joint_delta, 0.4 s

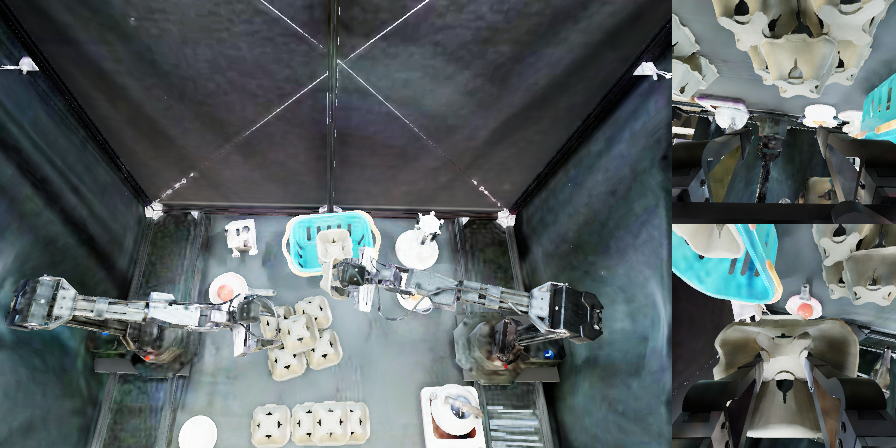R joints -17 -11 26 2 17 -19, 123 -13 250, 22 81 -54, -96 9 -26, 37. L joints 2 -30 60 -5 3 -3, 9 131 165, 2 -84 -54, 99 9 -11, 60. Camera -223 -3 1254, 44 -1 -90, 2 -100 2

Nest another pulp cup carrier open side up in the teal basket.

R387723121488982369523 L518580418543663436501
